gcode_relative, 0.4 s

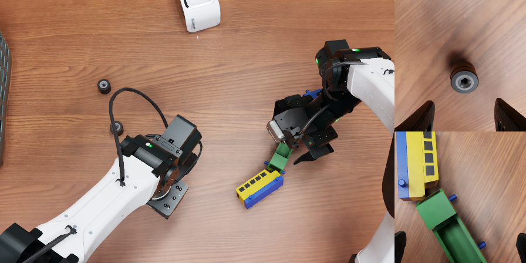R 295 -151 65, -22 45 -87, 90 44 -1, 89. L 188 114 69, -1 1 -100, -58 -81 -1, 45. Camera 24 60 916, 33 -3 -94, -4 -100 2

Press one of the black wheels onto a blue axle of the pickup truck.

T1 G91 G1 X-2.1 Y1.0 Z-16.0 A0.1 B0.1 C0.7 S92.1
T2 G91 G1 X0.0 Y0.0 Z0.0 A0.0 B0.0 C0.0 S44.5
